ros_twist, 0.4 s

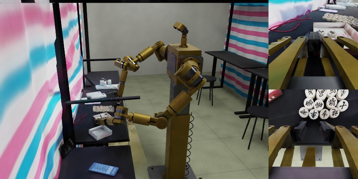R 474 -58 25, 23 1 -97, 0 -100 -1, 34. L 628 147 25, 41 -83 -38, -89 -45 1, 1. Camera 517 1775 860, -10 -93 -34, -99 11 0

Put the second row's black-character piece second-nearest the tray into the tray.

right_twist: {linear: {x: 0.031, y: -0.004, z: -0.009}, angular: {x: 0.00, y: 0.00, z: 0.00}}
right_gripper: {position: 0.035}
left_twist: {linear: {x: 0.000, y: 0.000, z: 0.000}, angular: {x: 0.00, y: 0.00, z: 0.00}}
left_gripper: {position: 0.000}
